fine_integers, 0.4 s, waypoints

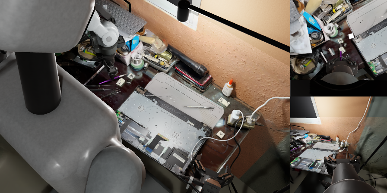R 297 -329 204, 78 23 -58, 28 -96 0, 89. L 380 253 42, 1 -1 -100, -43 -90 1, 8. Camera -95 -372 1147, 39 34 -85, 66 -75 0
29744,-32936,20389,-26528,-3801,-13652,8940,37989,25284,4223,30579,-6871,108,831

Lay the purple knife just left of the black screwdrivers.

29744,-32936,20389,-26528,-3801,-13652,8940,36873,29893,2423,30173,-8705,92,208
